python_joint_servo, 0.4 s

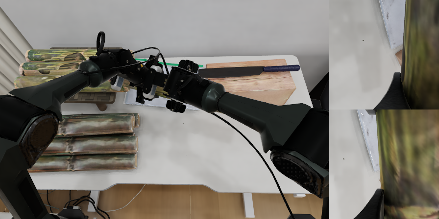R joints 48 118 -92 -35 50 -6, 397 -6 266, 54 -5 -84, 79 -30 53, 91. L joints -25 113 -82 -16 37 -81, 422 73 237, 30 -37 -88, 86 -30 42, 62. Camera 0 1 855, 47 7 -88, 3 -100 -6
right.servo_j([0.840, 2.062, -1.598, -0.612, 0.877, -0.098])
right.gripper.move(0.091)
left.servo_j([-0.444, 1.967, -1.428, -0.283, 0.646, -1.407])
left.gripper.move(0.062)

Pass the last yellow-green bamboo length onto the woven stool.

right.servo_j([1.069, 1.901, -1.342, -0.900, 0.996, 0.256])
right.gripper.move(0.092)
left.servo_j([-0.278, 1.986, -1.496, -0.317, 0.703, -1.297])
left.gripper.move(0.045)
